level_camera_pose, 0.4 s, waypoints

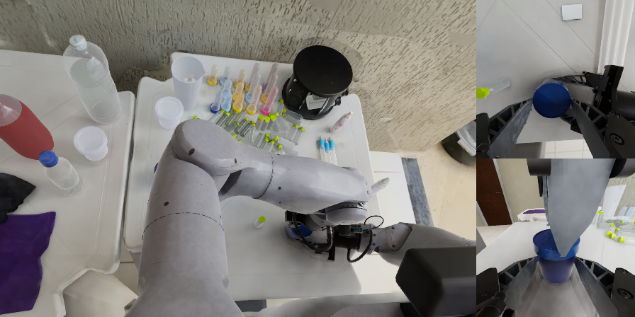R 304 853 199, -94 28 18, 19 0 98, 54. L 299 814 195, 0 100 -1, 100 0 -1, 58. Camera 880, 14 90 42, 99 -15 0
R576713300406528518519500598054 L575703299500600499600500499058

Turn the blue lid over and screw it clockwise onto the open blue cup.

R576713300406527518519500598013 L574703299500600499592500460018
